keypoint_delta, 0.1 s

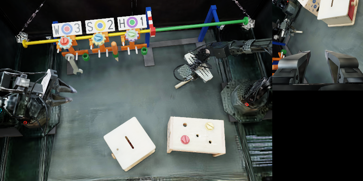R 242 985 459, -18 98 -11, 55 1 -84, 15. L -243 752 285, 78 62 -1, -52 64 -57, 29. Camera 1003, -2 93 37, 100 2 0

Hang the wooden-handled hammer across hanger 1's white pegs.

R501491497509500488493499512 L503498499498503494503497500
